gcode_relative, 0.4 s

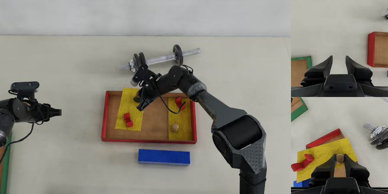R 390 21 93, 8 57 -82, 89 -41 -20, 24. L 300 338 143, 35 0 -94, 1 -100 1, 39. Camera 11 0 909, 42 0 -91, 2 -100 1

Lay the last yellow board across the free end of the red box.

T1 G91 G1 X-5.3 Y9.9 Z-2.5 A0.6 B0.1 C1.8 S0.0
